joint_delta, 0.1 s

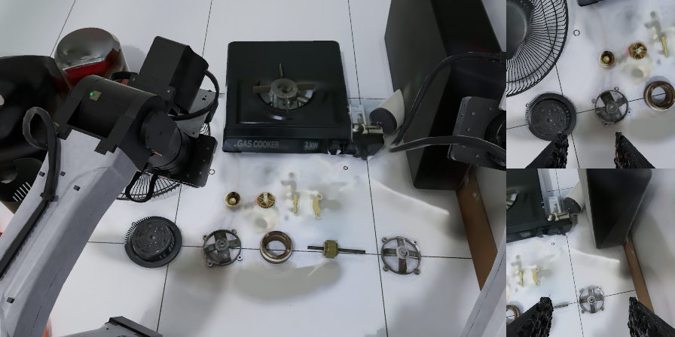R joints -21 71 107 -85 -9 -10, 252 -245 376, 66 -9 -75, -14 -99 0, 52. L joints -16 70 82 -77 -3 -6, 250 120 250, 41 -5 -91, -16 -99 -2, 32. Camera -96 -17 779, 55 7 -83, 12 -99 0

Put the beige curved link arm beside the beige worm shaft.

R500500500500500500499 L504477507505508506501
